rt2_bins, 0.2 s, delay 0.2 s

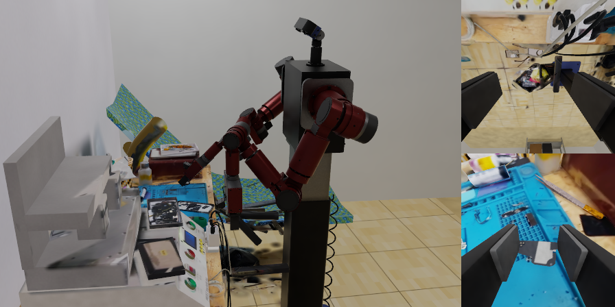R 526 -119 50, 63 -23 -74, -39 -92 -4, 42. L 370 429 139, -2 -2 -100, -1 -100 2, 78. Camera 517 1776 864, -10 -93 -34, -99 10 0

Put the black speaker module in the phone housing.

0 129 168 130 125 120 173 138 128 128 128 128 128 128 1
